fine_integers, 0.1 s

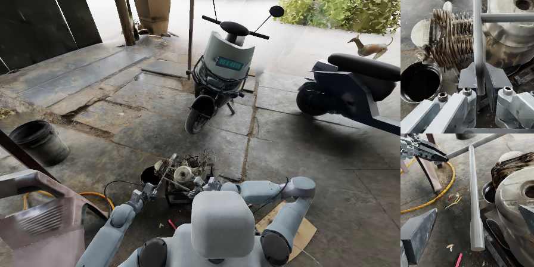R 370 134 503, 35 82 -46, 90 -43 -9, 87. L 386 310 482, 77 -33 -55, -44 -90 -8, 10. Camera -104 64 1456, 70 -2 -71, -2 -100 1
37024,13371,50342,-19439,-11482,-11098,8691,38574,31026,48155,25646,-6525,14056,1011

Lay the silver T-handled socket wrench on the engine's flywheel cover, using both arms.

37408,13959,49975,-19436,-11474,-11106,6635,38565,31021,48150,25655,-6526,14067,0
